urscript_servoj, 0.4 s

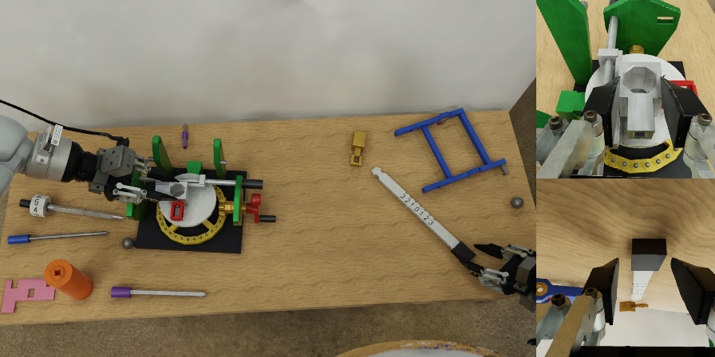R joints -11 6 -65 95 -120 -10 10, 379 -363 243, 56 42 -71, -62 79 -1, 46. L joints -19 -45 74 -48 -63 -29 76, 509 196 341, -10 -85 -52, -99 12 1, 34. Camera 129 45 1214, 41 -3 -91, -6 -100 0
servoj([-0.1915, 0.1079, -1.1407, 1.6624, -2.0953, -0.1698, 0.1790]) # right
rq_move(135) # right
servoj([-0.3248, -0.7876, 1.2838, -0.8317, -1.0976, -0.5019, 1.3187]) # left
rq_move(166) # left

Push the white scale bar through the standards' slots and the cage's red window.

servoj([-0.1901, 0.1382, -1.1397, 1.6432, -2.0911, -0.1555, 0.1739]) # right
rq_move(251) # right
rq_move(255) # left
